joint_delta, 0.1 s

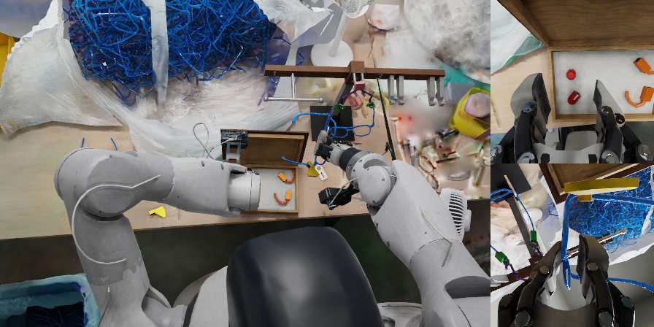R joints -90 95 95 -131 -67 16 -9, 422 -125 259, 64 37 -67, -7 90 43, 17. L joints -37 -76 45 -120 -98 43 16, 396 75 91, 48 -1 -88, -1 -100 0, 55. Camera 45 54 1144, 34 0 -94, 2 -100 0

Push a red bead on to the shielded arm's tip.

R500500500500500500500483 L514490510503505492518475
